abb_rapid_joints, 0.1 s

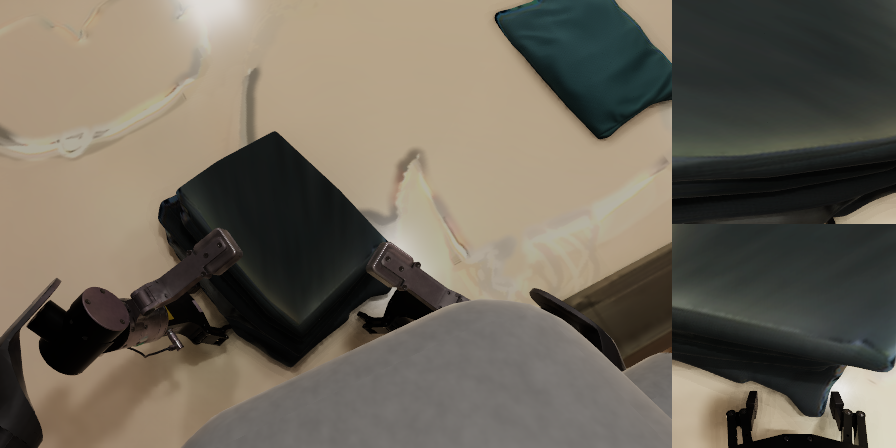R joints -46 17 -12 -120 -6 29 10, 236 -127 24, 58 33 -74, 50 -86 0, 70. L joints -40 48 77 -98 -21 38 -33, 335 105 22, 7 -42 -91, -99 -17 0, 71. Camera 107 14 908, 28 -14 -95, -46 -89 0
T_ROB_R: MoveAbsJ [-45.7,16.5,-12.0,-119.7,-5.6,28.8,10.3], vmax, fine, tool0;
T_ROB_R: g_MoveTo 69.9;
T_ROB_L: MoveAbsJ [-39.8,47.9,77.5,-98.0,-20.8,38.0,-32.9], vmax, fine, tool0;
T_ROB_L: g_MoveTo 70.6;

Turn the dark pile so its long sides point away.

T_ROB_R: MoveAbsJ [-46.4,14.4,-13.3,-119.9,-6.2,28.7,8.1], vmax, fine, tool0;
T_ROB_R: g_MoveTo 70.4;
T_ROB_L: MoveAbsJ [-41.2,47.3,78.2,-96.2,-19.9,36.3,-35.0], vmax, fine, tool0;
